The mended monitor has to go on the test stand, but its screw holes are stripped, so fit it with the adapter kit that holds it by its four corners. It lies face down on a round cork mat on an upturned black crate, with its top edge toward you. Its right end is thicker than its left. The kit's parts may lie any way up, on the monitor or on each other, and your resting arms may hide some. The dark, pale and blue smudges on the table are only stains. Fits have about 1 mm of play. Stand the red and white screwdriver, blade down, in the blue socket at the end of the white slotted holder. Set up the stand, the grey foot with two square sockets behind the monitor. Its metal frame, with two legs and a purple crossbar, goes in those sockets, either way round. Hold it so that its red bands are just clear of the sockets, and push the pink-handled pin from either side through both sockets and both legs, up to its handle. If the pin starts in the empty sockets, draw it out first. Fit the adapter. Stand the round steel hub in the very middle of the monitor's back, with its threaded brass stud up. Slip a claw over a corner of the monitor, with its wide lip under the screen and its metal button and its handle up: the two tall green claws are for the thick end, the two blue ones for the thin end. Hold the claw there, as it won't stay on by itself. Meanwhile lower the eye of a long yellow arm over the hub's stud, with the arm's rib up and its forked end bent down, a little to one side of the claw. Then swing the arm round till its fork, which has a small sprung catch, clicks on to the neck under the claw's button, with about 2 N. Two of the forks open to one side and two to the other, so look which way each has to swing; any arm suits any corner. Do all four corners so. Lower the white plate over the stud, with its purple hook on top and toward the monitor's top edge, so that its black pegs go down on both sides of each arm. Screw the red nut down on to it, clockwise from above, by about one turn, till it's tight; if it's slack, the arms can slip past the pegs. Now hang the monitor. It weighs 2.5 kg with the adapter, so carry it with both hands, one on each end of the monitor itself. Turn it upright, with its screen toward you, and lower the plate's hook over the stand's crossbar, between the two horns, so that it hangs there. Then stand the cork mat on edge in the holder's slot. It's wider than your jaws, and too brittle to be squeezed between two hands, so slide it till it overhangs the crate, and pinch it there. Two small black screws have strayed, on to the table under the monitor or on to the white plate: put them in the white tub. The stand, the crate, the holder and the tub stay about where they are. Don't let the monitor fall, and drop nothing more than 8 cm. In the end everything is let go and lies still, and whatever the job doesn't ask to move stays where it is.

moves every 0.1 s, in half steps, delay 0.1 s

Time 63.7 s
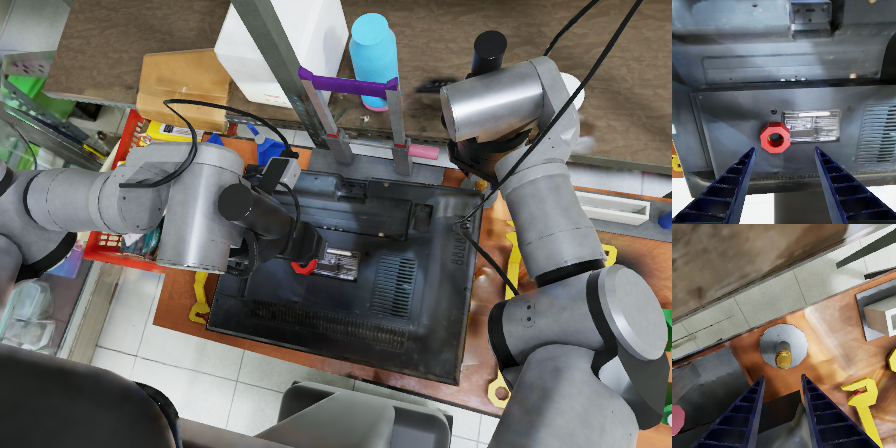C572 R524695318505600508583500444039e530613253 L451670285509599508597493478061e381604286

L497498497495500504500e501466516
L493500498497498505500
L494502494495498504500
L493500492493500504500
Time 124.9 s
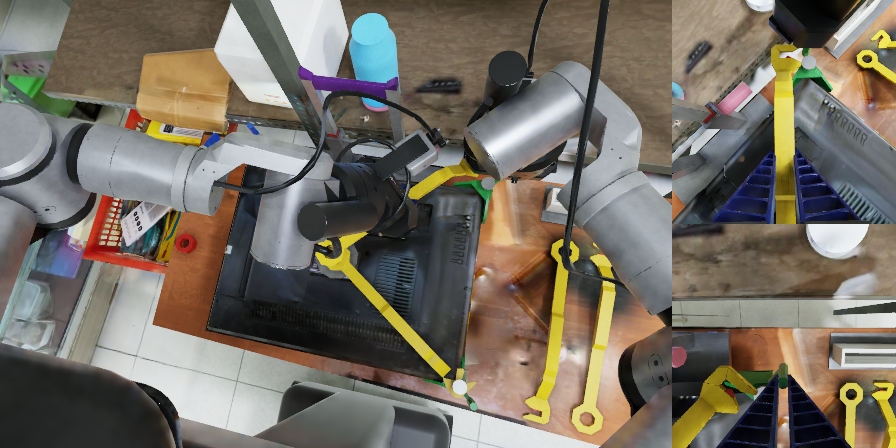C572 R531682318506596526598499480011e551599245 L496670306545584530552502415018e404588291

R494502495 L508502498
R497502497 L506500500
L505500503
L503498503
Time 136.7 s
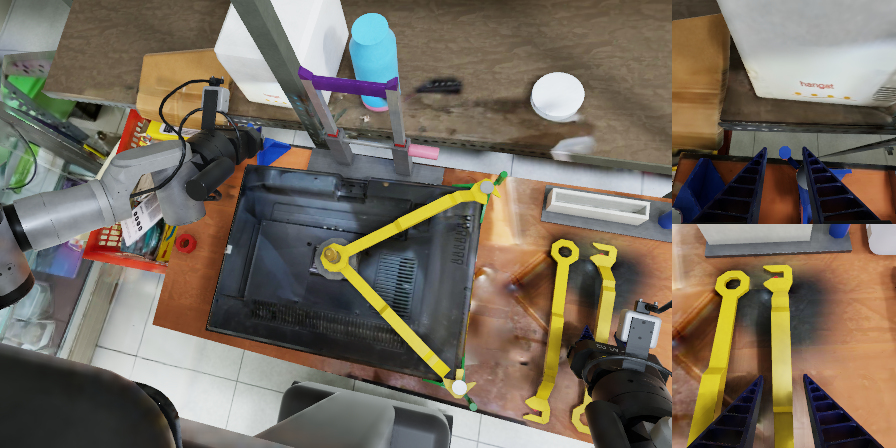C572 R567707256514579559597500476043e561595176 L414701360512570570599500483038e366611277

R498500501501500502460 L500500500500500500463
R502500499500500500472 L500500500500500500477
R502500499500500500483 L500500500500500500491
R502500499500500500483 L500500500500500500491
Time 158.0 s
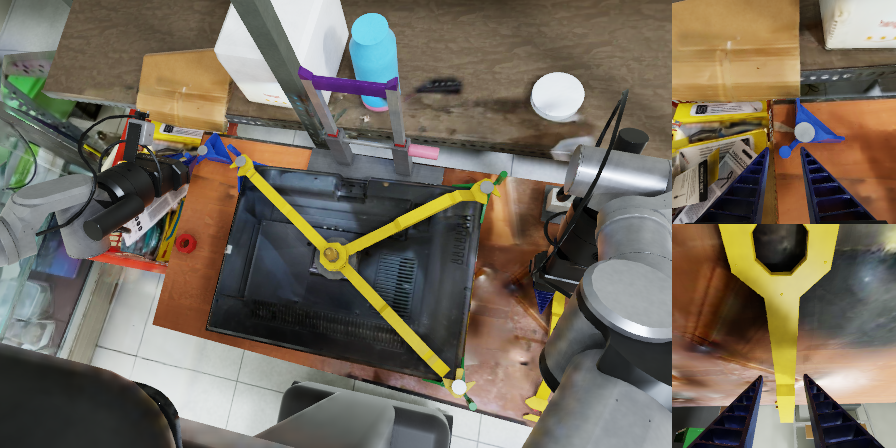C572 R551709261487589456597501474043e536611251 L381700346519571568596500473034e342600262

hold
hold
hold
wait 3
R500500500501500502460 L500500500500502500467
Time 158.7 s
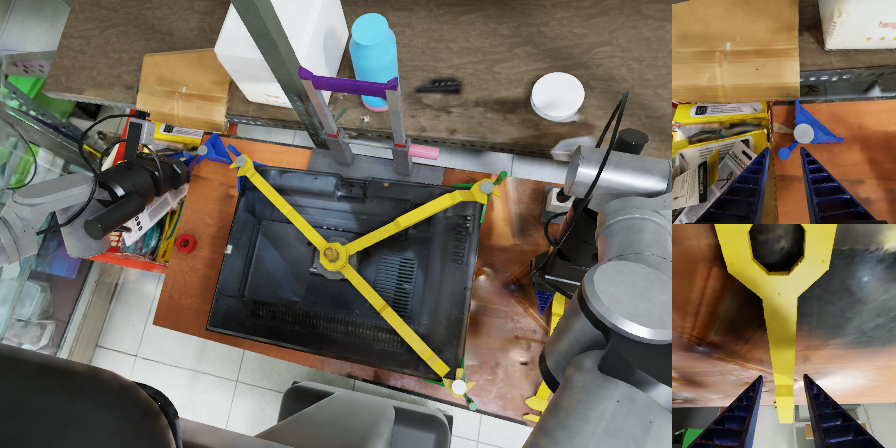C572 R551709261487589456597501474043e536611251 L381700346519571568596500473034e342600262

R500500500501500502460 L500500500500502500467
R500500500500502500471 L498500501500500500481
R498500501500500500483 L498500501500500500491
R498500501500500500483e507498496 L498500501500500500491
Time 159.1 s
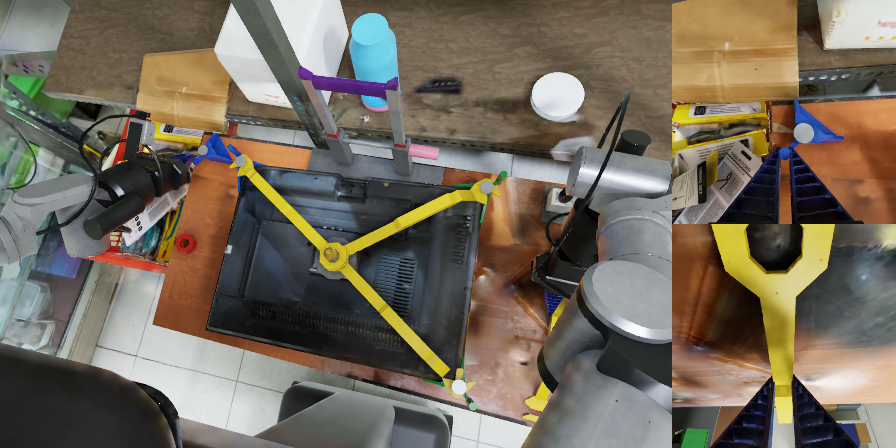C572 R551709261487589456596501474018e536611251 L381700346520571568596500472011e342600262

R500500500500500500483 L498500501500500500491
hold
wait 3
R502472499 L500470500
R502444499 L499440498
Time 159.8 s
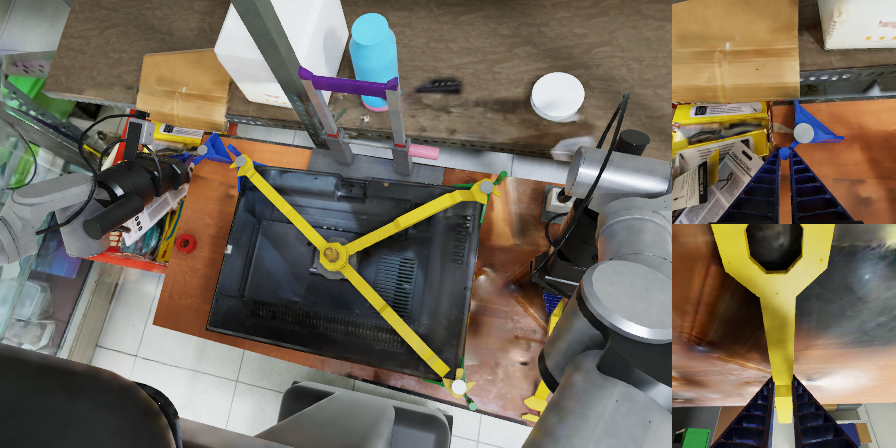C572 R551708261487589456596501473018e538610250 L380700346520571568596500472011e341599262

R489430499 L503442476
R474432504501500502490 L507464450
R478438503 L504480440
R474440504497502499490 L502486439497500499491
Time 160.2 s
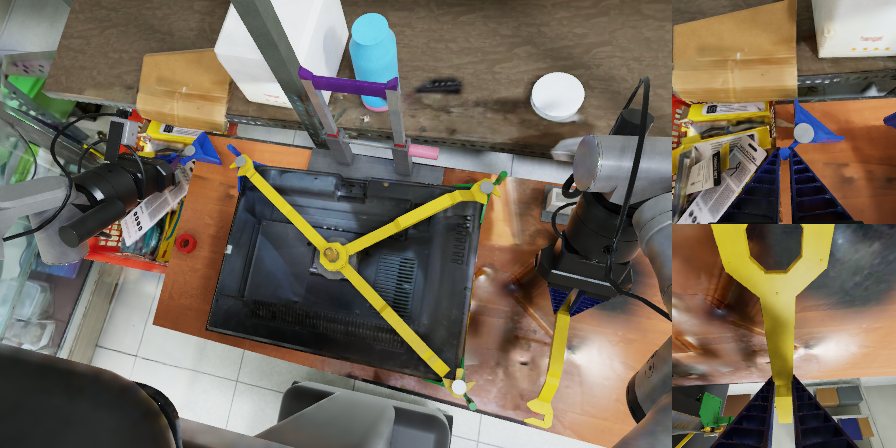C572 R550695261487589456596500472018e552601242 L379690341519571568596500472011e336591259

R468438506 L499494429
R465438509499502498490 L499498423
R480460504 L500500452
R468468506502504499490 L500500452497500499491
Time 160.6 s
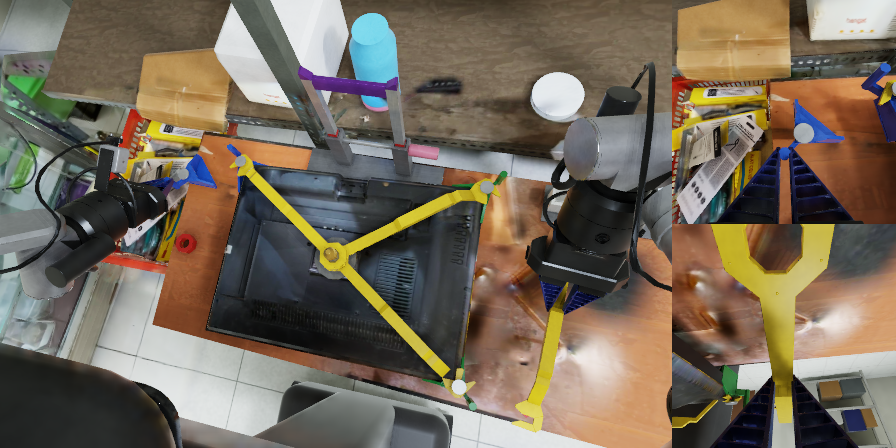C572 R544683262488588454595497469018e556595241 L378689328519571567596500473011e331587252

R453462504501510497490 L498496440
R444454507502508499490e509466503 L497500423496500499491
R466470504e504470507 L500498452
R463484503501504497490 L500498454e489496472
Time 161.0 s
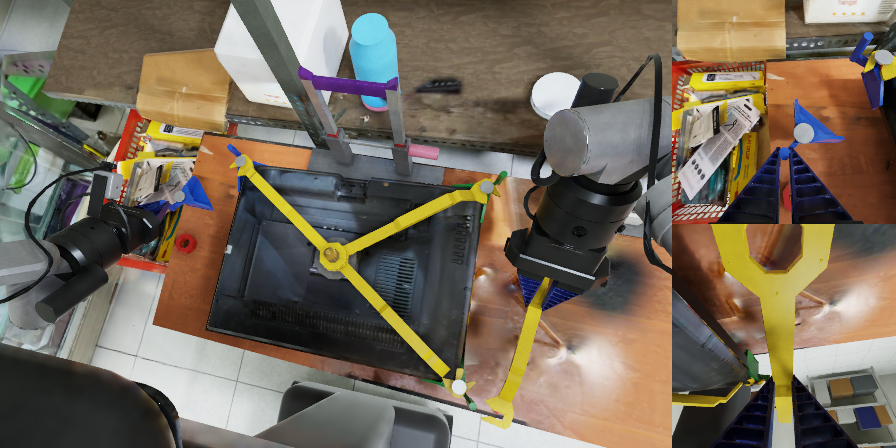C572 R535676263486589456593497463018e558590240 L377688316519572566596499473011e329584247

R444486501503510497490 L498496440e487494464
R430480505504508501490 L495500422
R457486503 L497498451
R455490504504506499490 L500498452
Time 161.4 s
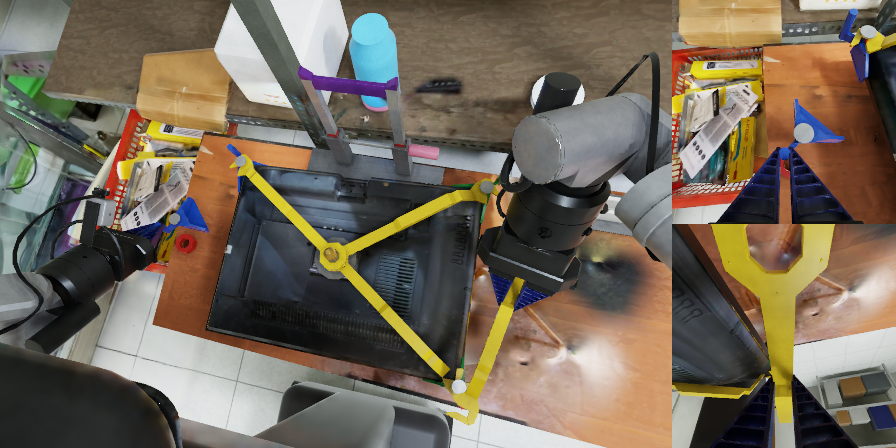C572 R525673263485590458591496458018e558588241 L376688305519572566596499473011e327582242

R439490504505510496490 L498494440498500501491
R428486506506508500490 L497500423
R455490504504504501490 L499500450
R455494504504506499490e493492513 L497500449
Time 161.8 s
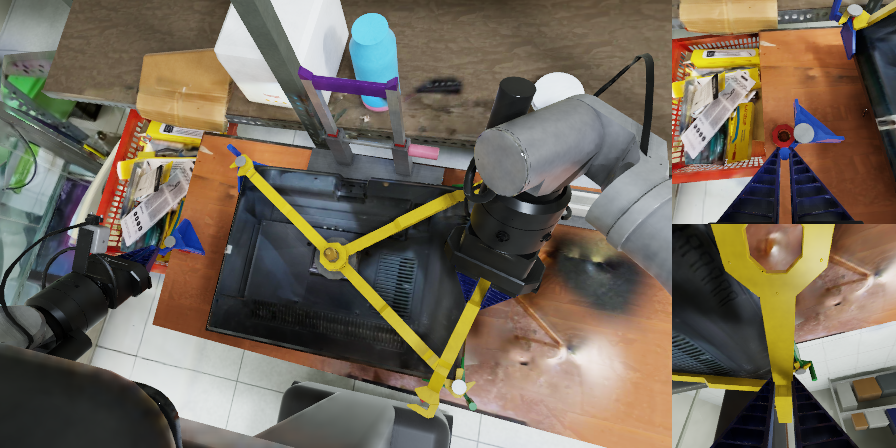C572 R514671264483591462587496452018e557588242 L375687293519573566596500472011e326579238

R439494506503512497490e487496519 L496496439500502500491
R430492503503510497490 L495500422
R456496501 L497500451
R455498504503506497490 L497500451496500501491
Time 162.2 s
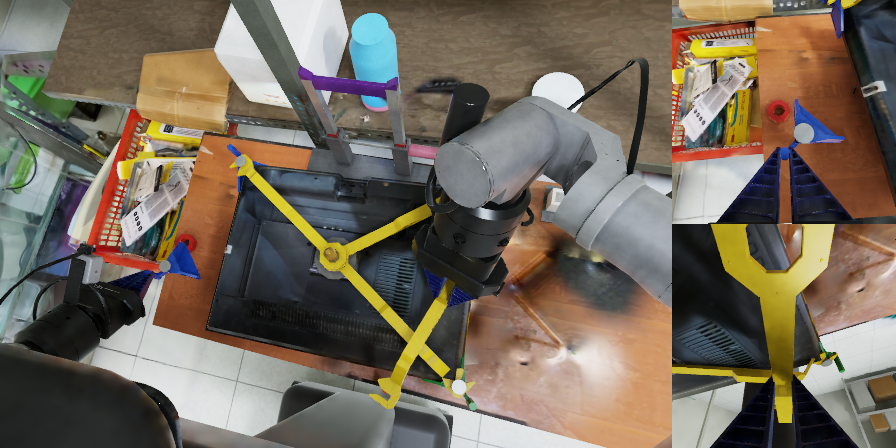C572 R503670265483592466583495445018e555588245 L374686282520573565596500471011e325577234

R441498506503512495490 L497496438
R426496504503510497490 L495498422
R457498503503506497490 L497500451
R456498501504506499490 L502502451
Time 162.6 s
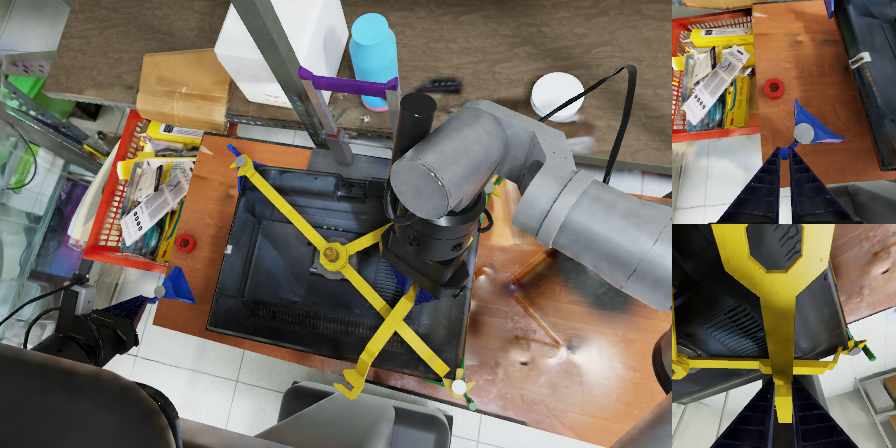C572 R492670266483593469579494439018e551590249 L373686270519574565596501471011e325577231

R440498504505510496490 L506498437
R427496502503510497490 L502502420497496499491e499508450
R456496501501506497490e476516516 L500502452e499504465
R458494500503504497490e476518516 L511504461502492499491
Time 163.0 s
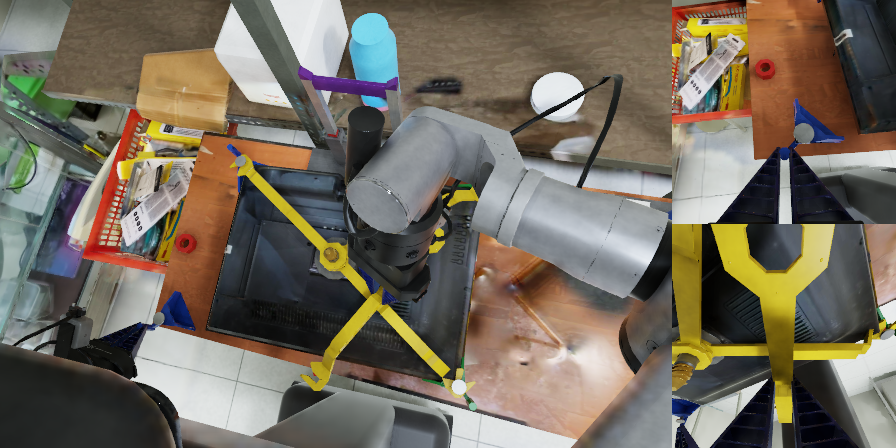C572 R480670266483595472574493433018e546591254 L374686258519574565596500472011e324579224

R439492500503510497490 L531504457506490498491
R424488499503510497490 L537510438503486497491
R429488501505510496490 L532508463504490499491
R429486499506508498490 L528506483
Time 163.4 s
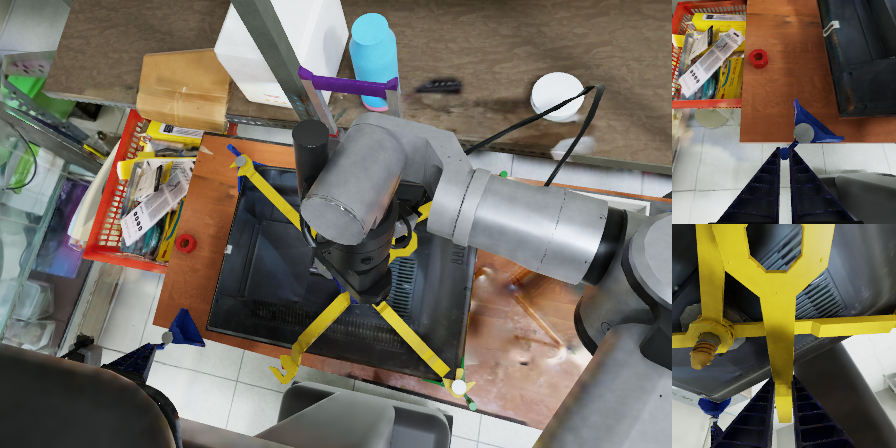C572 R468668267484596476568493427018e539594258 L380687250516571569598500478011e326586214

R430486497506508498490 L528502495503498501491
R429494501506510498490 L518500498
R429504507508512498490 L508498500
R438506509508512498490e448518514
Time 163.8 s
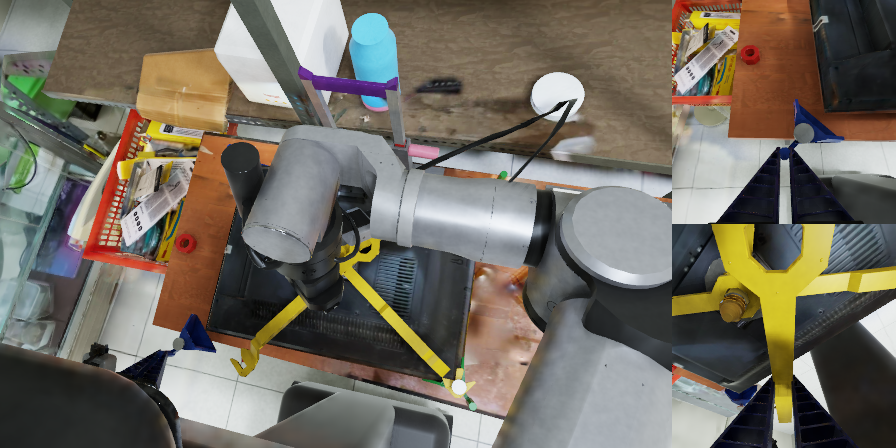C572 R453667267484597481562495421018e529595263 L384688248514571569598501479011e328590209

R459504504504506499490e466516506
R468506506503506501490
R469508510504508501490
R470508505504506501490
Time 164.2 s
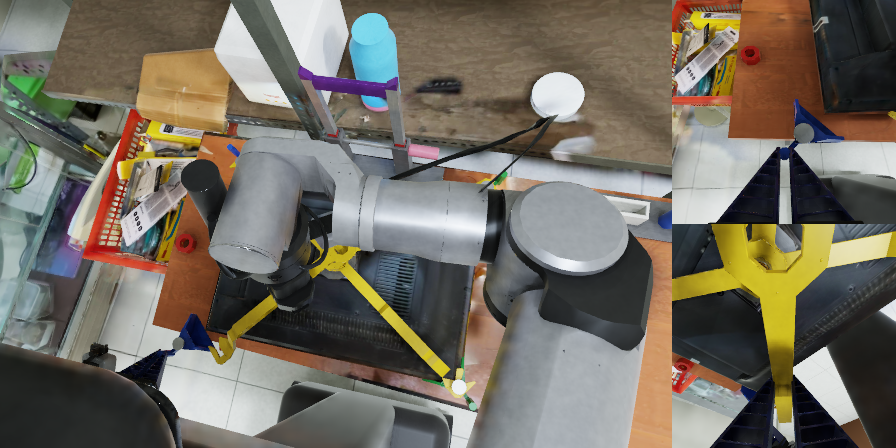C572 R444668269484598486557497418018e522597265 L384688248514571569598501480011e328590209

R475508506504504499490
R480506504504504499490
R485504505
R488502502
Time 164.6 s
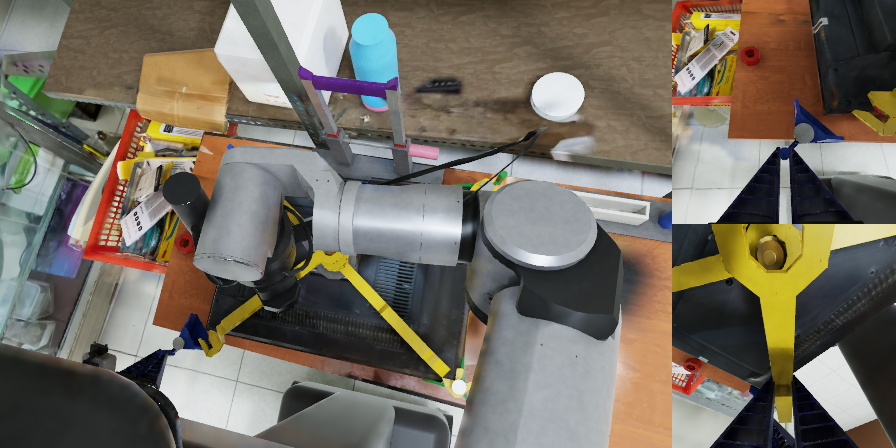C572 R440670270484598489554499416018e518598266 L384687248514570570598500480011e328590209

R492506502499502503490
R494508502497502505490
R496512501497502505490
R496510499498502507490
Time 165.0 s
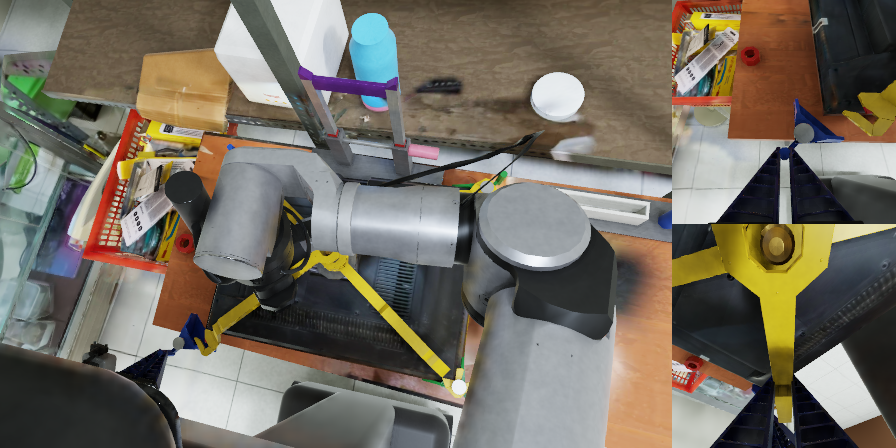C572 R438671270481598488553500415018e518599266 L384687248514570570598500480011e328590209

R499506498
hold
hold
hold
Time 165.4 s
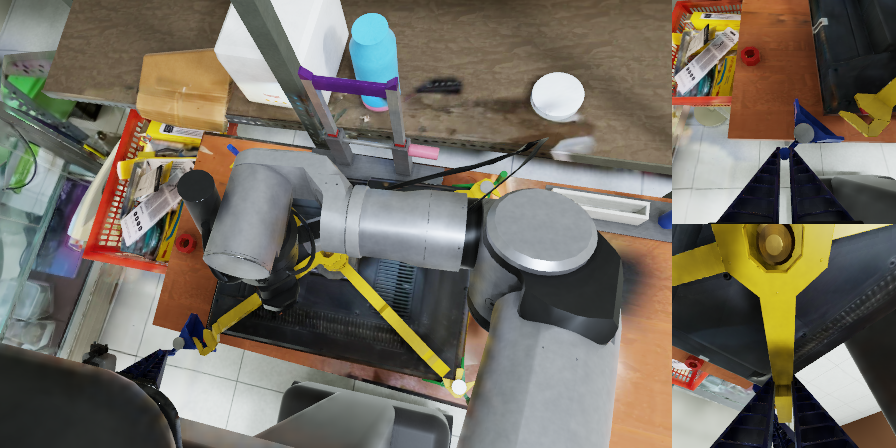C572 R438672270479597488553501415018e519601265 L384687248514570570598500480011e328590209

hold
R498504501497500503490 L506500505
R496510499494498508490 L513498508499502498491
R498512501494500508490 L517496516
R500510500495502506490 L517496516
R501504502 L517494514
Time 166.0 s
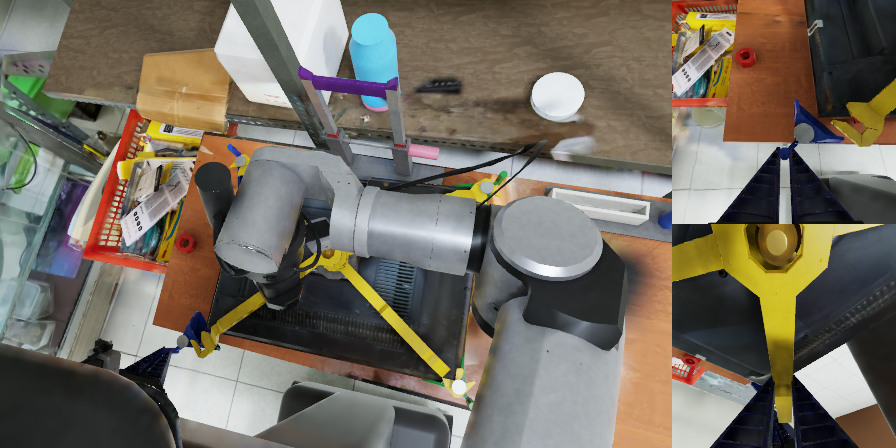C572 R437674270475596485554501416018e520603264 L387687249515571569598500479011e328591209

R499502504 L514492512
R497500503 L513494515
R496500501 L515496514
R496500499 L515498514
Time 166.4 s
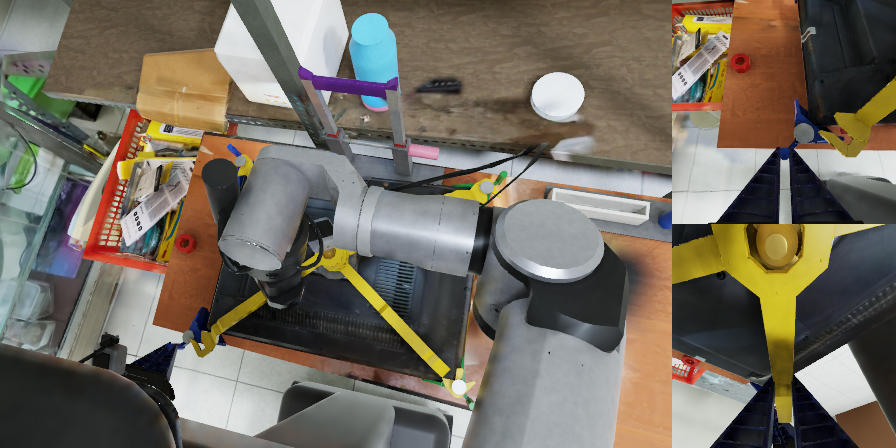C572 R437675270474595484553500415018e520603263 L390686251515571569598500479011e328593209

R497500497 L512500513
R499500496499500503490 L510500513
R500500494 L510500512
R503500497 L510498512
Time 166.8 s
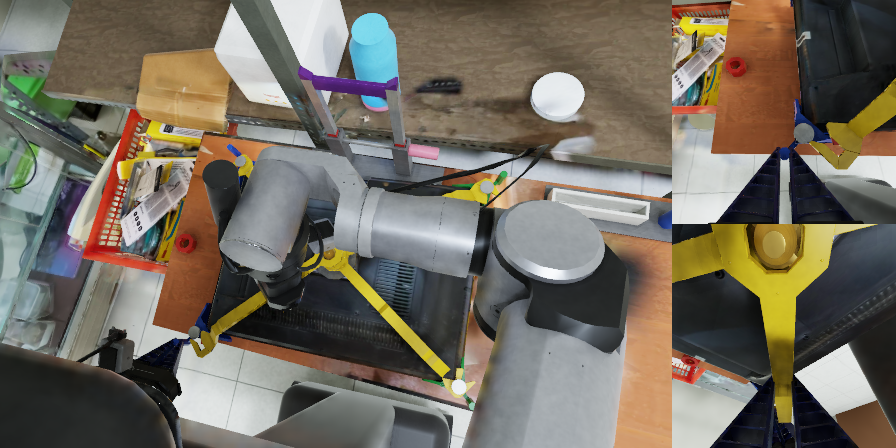C572 R437675269473595484553500415018e521603263 L392686253515571569598500479011e329595209

R504500501 L509498510
R503500503 L506498506
R501500504 L502500506
R499500504 L501500504
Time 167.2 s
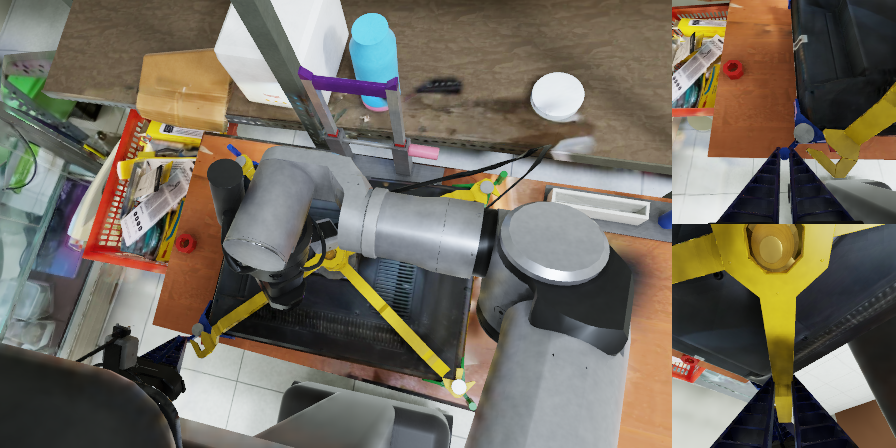C572 R437675269473595483553501415018e521604263 L393686254515571569598500479011e330596209

R497500505
R498504501
R499506498501500502490
R499508498
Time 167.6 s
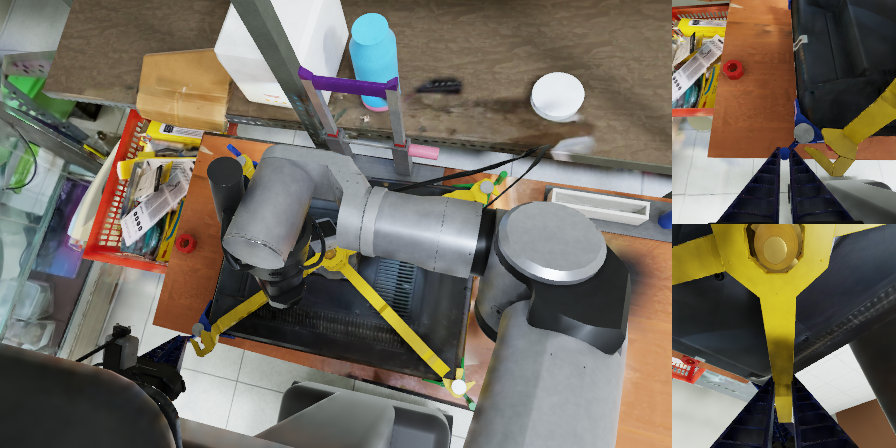C572 R437675270473595483553500415018e521604263 L393686254515571569598500479011e330596209

R500508500
R500504500
hold
hold
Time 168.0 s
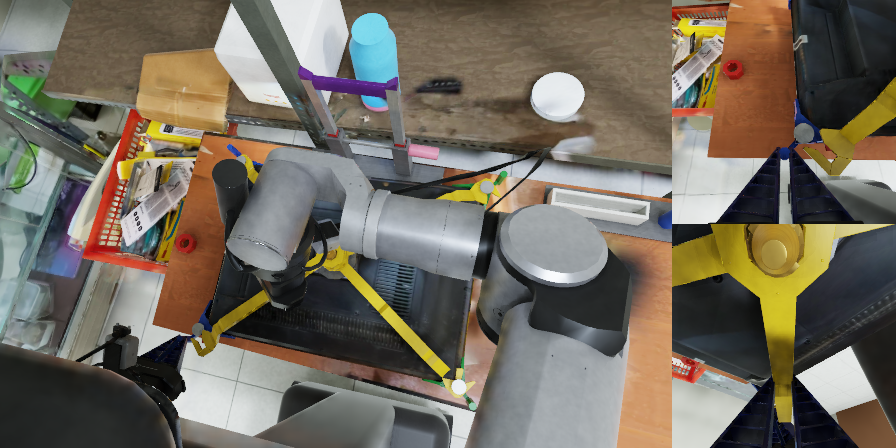C572 R437676270472595484553501415018e521605262 L393686254515571569598500479011e330596209

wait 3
R501512497
R501522497498500501490
R501518497
R501512502497504499490
R497510503498506501490
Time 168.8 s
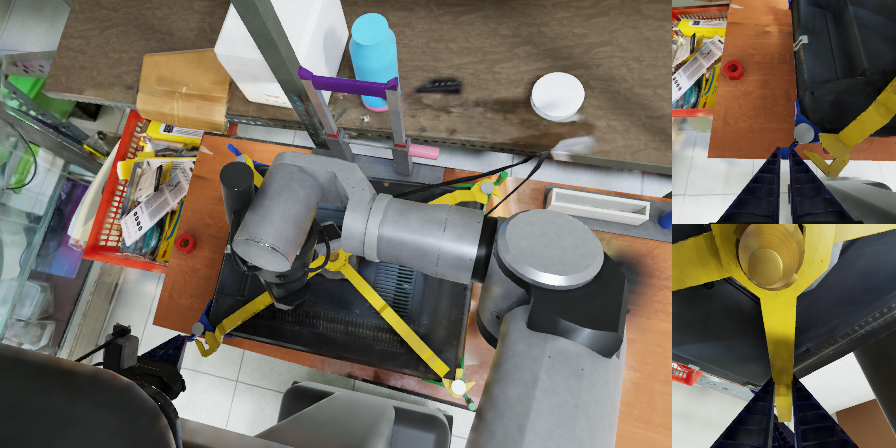C572 R437679270472594483553500415018e521606262 L393686254515571569598500479011e330596209

R495506506498508501490
R496502508500510500490
R496500508500510500490
R495500510500508500490
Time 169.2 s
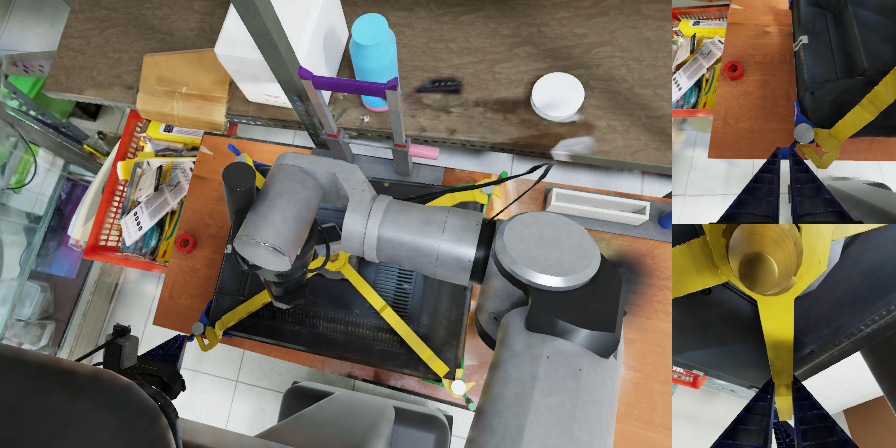C572 R437680270471594483548499412018e521607261 L393686254515571569598500479011e330596209

R495500510500508500490
R495500512503508501490
R495500512503506501490
R495500512503506501490
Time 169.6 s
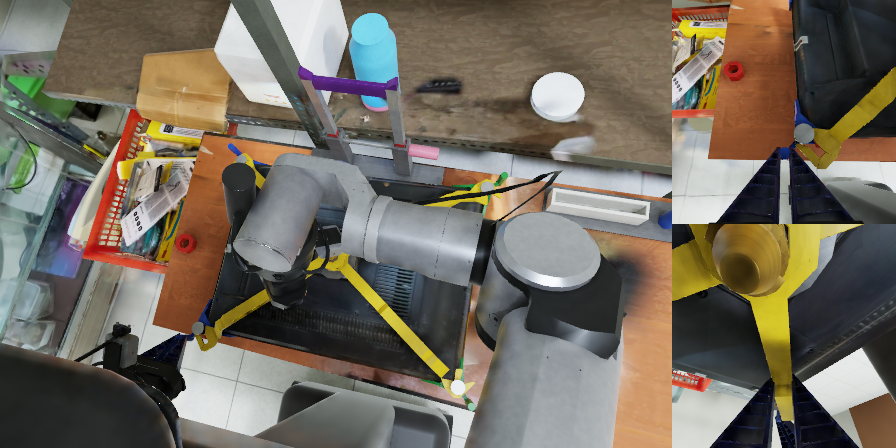C572 R436680271471594484545498411018e521607261 L393686255515570569598500479011e330596209

R494500514503506501490
R495500516503506501490
R493500517503508501490
R493500517503508501490
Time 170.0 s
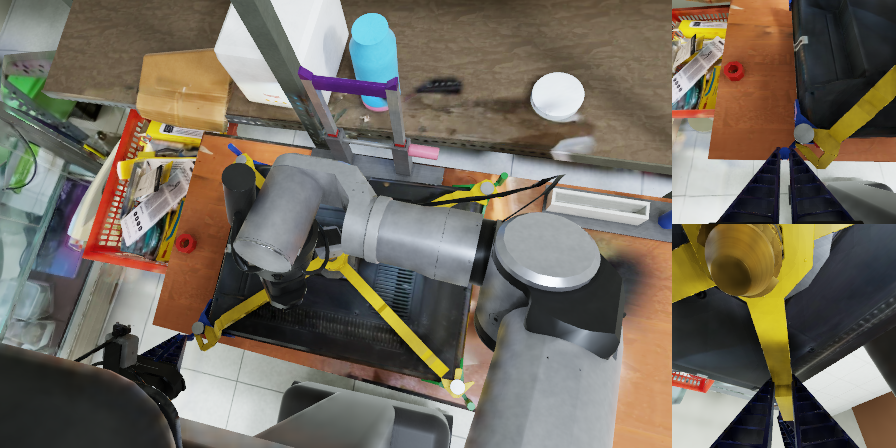C572 R436680271471594484543498410018e521607261 L393686255515570569598500479011e330596209

R495500516503506503490
R497500516505504503490
R497500516
R497500516
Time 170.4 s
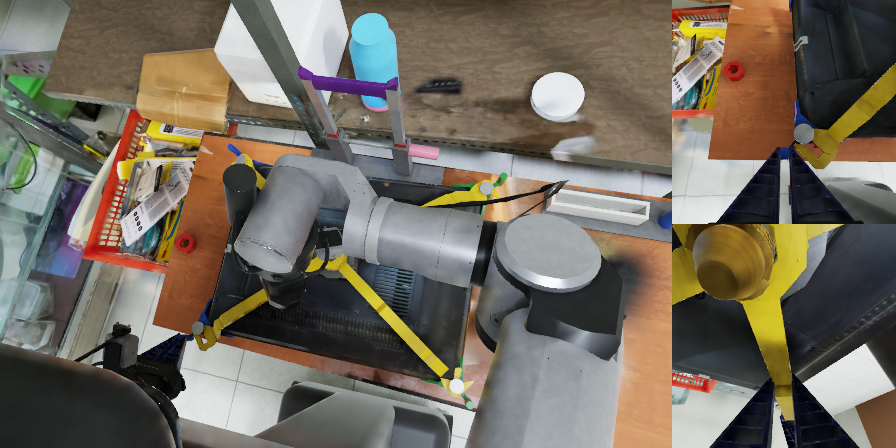C572 R436680271470594484541498409019e521607261 L393686255515570569598500479011e330596209

R497500516
R497500516
R497500516
R497500516
R497500516
R497500516
R497500516
R498500515
R498500515
R499500511503500501490
R500500506503496501490
R500500506
R503500501502498499490
